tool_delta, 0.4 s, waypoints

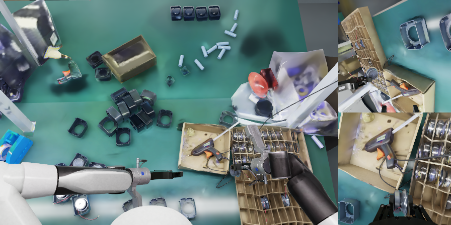R 288 1134 303, -28 93 24, 95 24 17, 26. L 38 1087 262, 73 64 22, -68 69 24, 52. Camera 1269, 2 90 43, 100 -2 0

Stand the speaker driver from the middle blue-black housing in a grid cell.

R491538503483504505485 L503510479499499500499
